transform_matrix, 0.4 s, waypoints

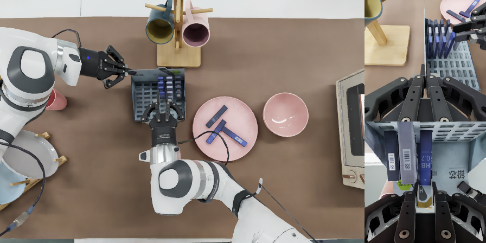R 608 60 118, 97 6 -24, -5 100 3, 23. L 681 155 130, 1 -77 -63, -100 -1 0, 3. Camera 439 -1 854, 12 0 -99, -1 -100 0
right matrix: -0.240 -0.054 0.969 0.608 0.013 0.998 0.059 0.060 -0.971 0.027 -0.239 0.118; gripper: 0.023
left matrix: 0.005 -1.000 0.008 0.681 -0.635 -0.009 -0.773 0.155 0.773 -0.001 -0.635 0.130; gripper: 0.003

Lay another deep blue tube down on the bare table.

right matrix: -0.266 -0.024 0.964 0.610 0.002 1.000 0.025 0.062 -0.964 0.009 -0.266 0.116; gripper: 0.031
left matrix: 0.010 -1.000 -0.001 0.682 -0.642 -0.006 -0.766 0.160 0.766 0.009 -0.642 0.127; gripper: 0.000
